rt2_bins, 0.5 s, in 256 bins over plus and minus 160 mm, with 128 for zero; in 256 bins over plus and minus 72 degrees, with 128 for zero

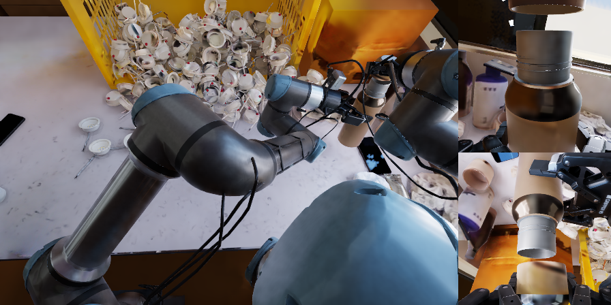R 567 -451 341, 77 -21 -60, 19 98 -10, 57. L 534 -461 201, -9 -96 -27, -98 4 20, 77. Camera 77 -6 759, 50 -4 -87, -4 -100 3

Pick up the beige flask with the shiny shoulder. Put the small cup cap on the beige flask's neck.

0 127 126 124 129 127 128 205 128 128 128 128 128 128 149
